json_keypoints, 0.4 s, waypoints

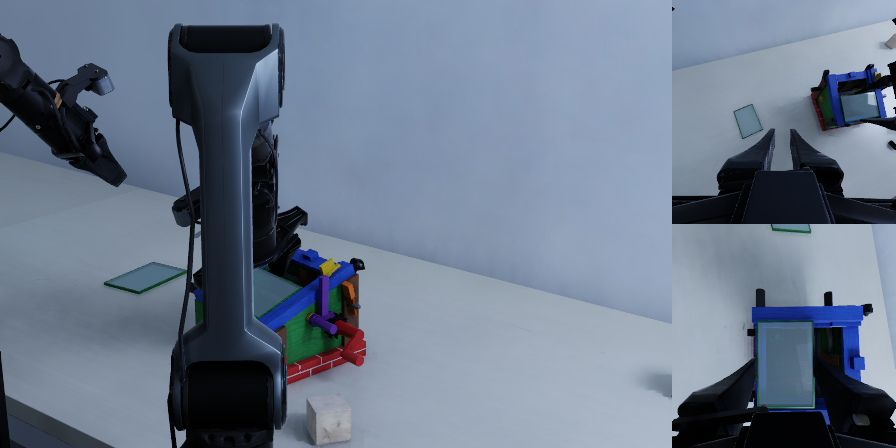R 309 -28 101, 35 33 -88, 94 -16 32, 72. L 291 211 209, 63 -24 -74, -35 -94 0, 22. Camera -577 -894 577, 73 61 -31, 64 -77 0
{"right": {"points": [266.6, -67.4, 206.4, 265.8, -20.9, 86.6, 351.6, -35.3, 115.5]}, "left": {"points": [215.8, 239.1, 298.0, 283.5, 191.2, 208.8, 298.2, 230.3, 208.8]}}

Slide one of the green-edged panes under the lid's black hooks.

{"right": {"points": [265.4, -69.3, 205.7, 283.1, -26.0, 92.4, 330.5, -34.1, 107.9]}, "left": {"points": [215.8, 239.1, 298.0, 283.5, 191.1, 208.8, 298.3, 230.4, 208.8]}}
